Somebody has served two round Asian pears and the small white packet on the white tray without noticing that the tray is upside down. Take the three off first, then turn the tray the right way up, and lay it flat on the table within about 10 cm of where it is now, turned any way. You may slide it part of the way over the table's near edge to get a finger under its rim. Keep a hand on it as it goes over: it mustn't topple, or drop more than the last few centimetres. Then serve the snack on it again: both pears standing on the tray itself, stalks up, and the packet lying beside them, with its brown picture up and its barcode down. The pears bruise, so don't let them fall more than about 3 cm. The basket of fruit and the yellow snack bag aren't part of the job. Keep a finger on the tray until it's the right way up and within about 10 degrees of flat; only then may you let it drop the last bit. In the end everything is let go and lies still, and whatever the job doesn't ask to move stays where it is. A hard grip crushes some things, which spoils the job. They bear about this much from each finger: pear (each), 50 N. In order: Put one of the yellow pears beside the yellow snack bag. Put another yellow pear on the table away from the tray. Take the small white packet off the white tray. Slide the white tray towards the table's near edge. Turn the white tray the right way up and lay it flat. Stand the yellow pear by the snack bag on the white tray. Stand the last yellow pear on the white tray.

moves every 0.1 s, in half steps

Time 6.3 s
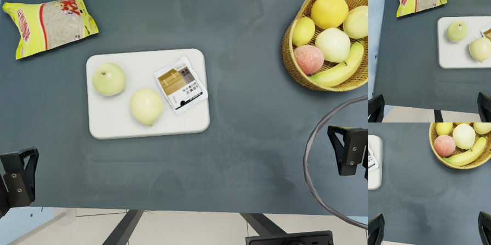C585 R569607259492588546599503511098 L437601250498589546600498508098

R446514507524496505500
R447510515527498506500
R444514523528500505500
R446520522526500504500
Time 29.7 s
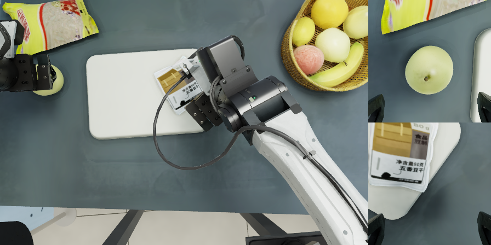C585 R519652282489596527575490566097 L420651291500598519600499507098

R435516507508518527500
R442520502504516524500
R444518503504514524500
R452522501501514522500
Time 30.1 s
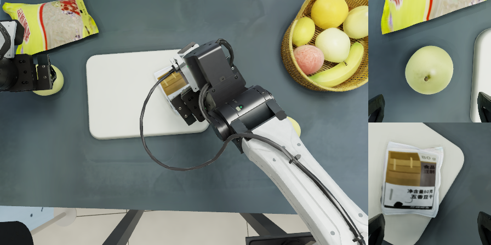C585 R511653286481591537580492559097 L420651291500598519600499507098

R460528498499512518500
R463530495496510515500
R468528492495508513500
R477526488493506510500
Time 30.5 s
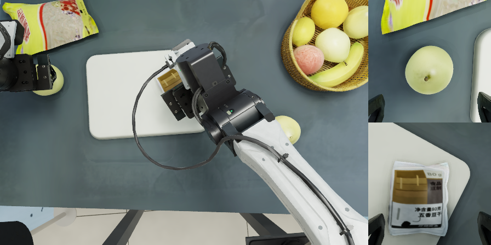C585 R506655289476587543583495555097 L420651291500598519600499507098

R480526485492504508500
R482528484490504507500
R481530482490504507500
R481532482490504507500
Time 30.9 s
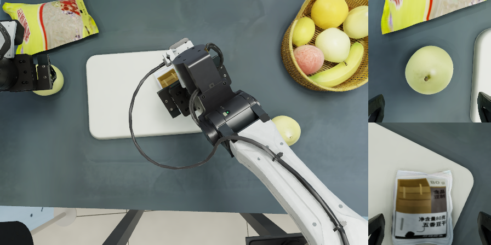C585 R504656290474585546585497553097 L420651291500598519600499507098

R487530480489502505500
R490526478488500503500
R494524476487500501500
R495524474487500499500
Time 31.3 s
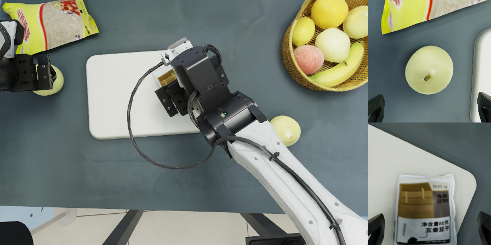C585 R502656291473584547585498553097 L420651291500598519600499507098

R497526473485500500500
R497526473484498498500
R499524474486498498500
R503520477488498497500
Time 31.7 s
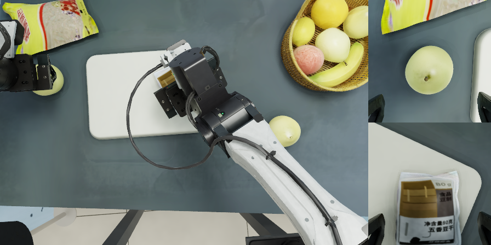C585 R502658290473585545585500552097 L420651291500598519600499507098

R503512481490500498500
R503508488493500499500
R504504494
hold
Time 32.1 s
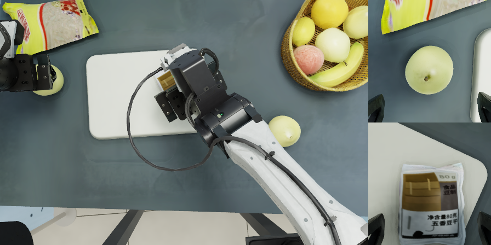C585 R502659288473587542585501553097 L420651291500598519600499507098

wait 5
R501504502
R500510500499500498500
R500522500497500497500
R502532499496500495500
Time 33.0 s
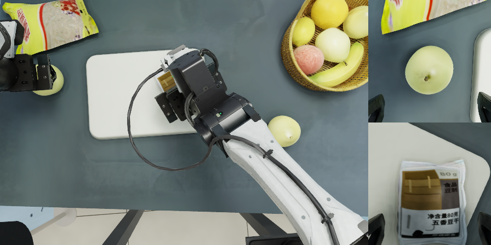C585 R502661287474588540585501553097 L420651291500598519600499507098

R504538498493500494500
R504536498493500494500
R504526498
R502520499
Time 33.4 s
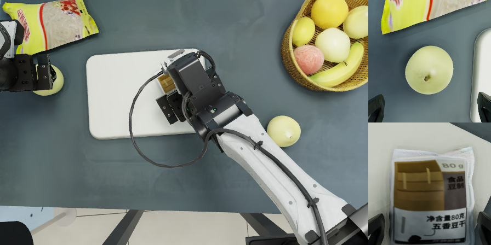C585 R503667286477590536585501553097 L420651291500598519600499507098

R502514499499500498500
R502518499498500496500
R500520500
R501514502
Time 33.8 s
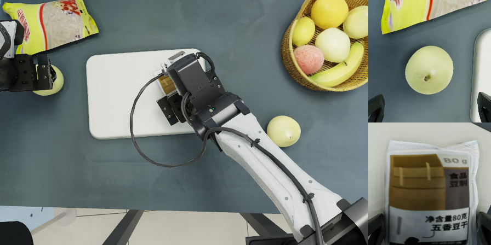C585 R503670286478591535585501553097 L420651291500598519600499507098

R501512502499500498500
R501514502
R501514502
R499510503
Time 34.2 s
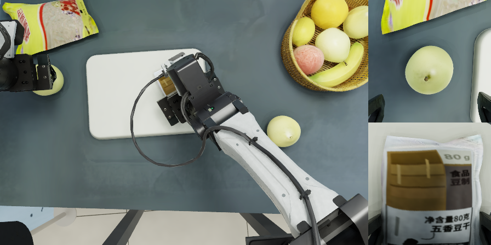C585 R503671286478592534585501553097 L420651291500598519600499507098

R500506504
R500506504
R500508504
R500506504
R499506503
R501506502
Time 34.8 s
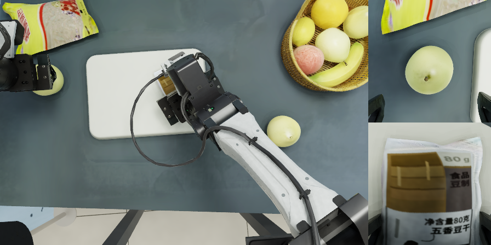C585 R503671286478591535585501553097 L420651291500598519600499507098

R500506500
R502506499
R501506497
R501506497
R503506497
R503506497
R503506497497500497495
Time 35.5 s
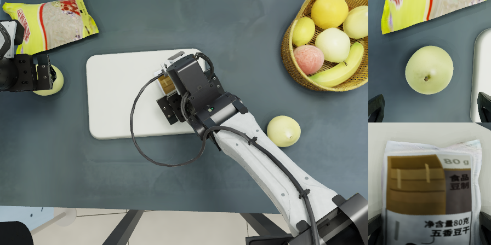C585 R503671287478591535585501552097 L420651291500598519600499507098

R503506497497500497495
R503506497497500497490
R502506495497500497490
R504506494495500498490
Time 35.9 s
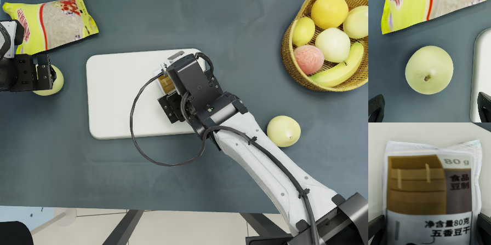C585 R503671287477591536585501552090 L420651291500598519600499507098

R504506494495500498490
R504506494495500498495
R504506494497500497495
R503492497497500497495
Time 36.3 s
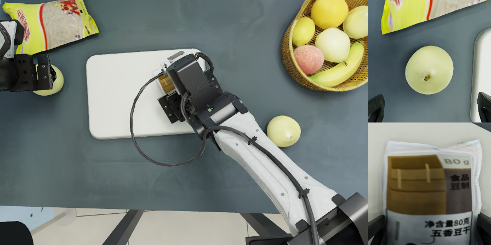C585 R503671287477591536585501552090 L420651291500598519600499507098

R503480497497500499505
R508452494497502499500
R513424494
R536408486500508500500
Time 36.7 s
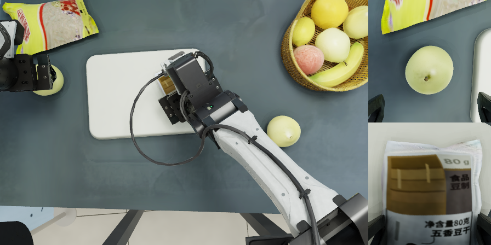C585 R504670285480593532585500552090 L420651291500598519600499507098

R551396482505510502500
R556388484511512506500
R569388487515516509500
R574396484515518509500
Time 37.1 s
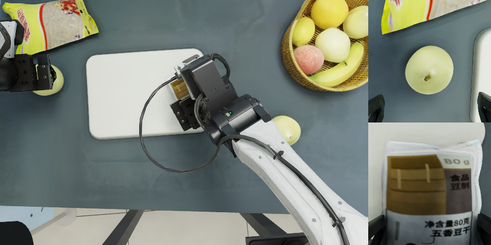C585 R513663280483594531587500549090 L420651291500598519600499507098

R581406479512520508500
R558418487512516508500
R555418486514516507500
R562420481514516507500
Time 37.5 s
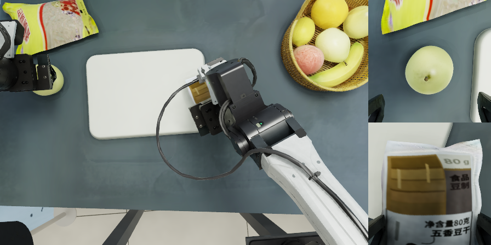C585 R522657276485594531590501543090 L420651291500598519600499507098

R575418473514520507500
R559422485514516507500
R558424483516516506500
R562430477514516507500
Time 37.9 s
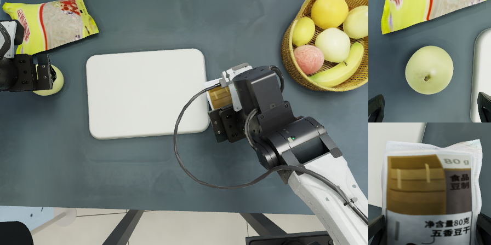C585 R532652272487594533593501536090 L420651291500598519600499507098

R577428466513520505500
R558430478515516504500
R555432476515514504500
R563440470513516505500
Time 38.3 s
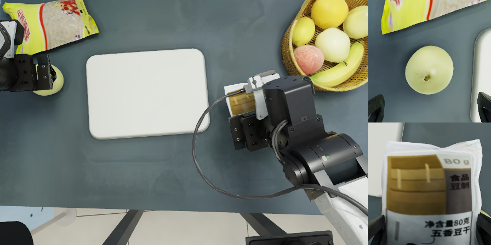C585 R541648268489593534596501528090 L420651291500598519600499507098

R581440460512520503500
R561442470515514504500
R556444468514512502500 L509498505
R561450464513512501500 L516494512501500502500
